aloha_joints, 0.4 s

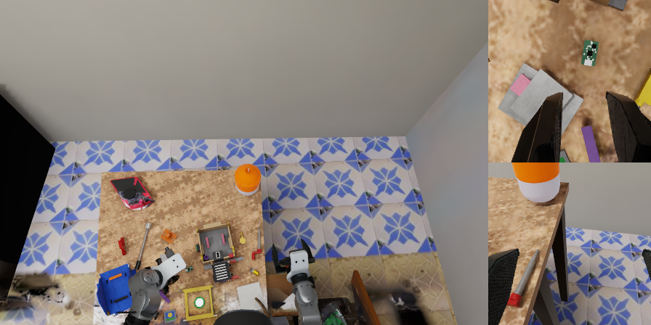R joints 7 -7 0 -37 8 38 6, 294 -142 123, 93 15 -33, 16 -99 -2, 82. L joints -7 51 -3 -24 12 52 -70, 232 201 65, 28 -33 -90, -84 -54 -6, 27. Camera 73 13 1146, 44 -3 -90, -3 -100 2
[-0.117, 0.889, -0.045, -0.425, 0.213, 0.905, -1.217, 0.33, 0.123, -0.123, -0.006, -0.638, 0.148, 0.664, 0.107, 1.00]

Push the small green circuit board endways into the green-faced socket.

[-0.399, 0.898, -0.405, -0.239, 0.316, 0.920, -1.285, 0.33, 0.123, -0.123, -0.006, -0.638, 0.148, 0.664, 0.107, 1.00]
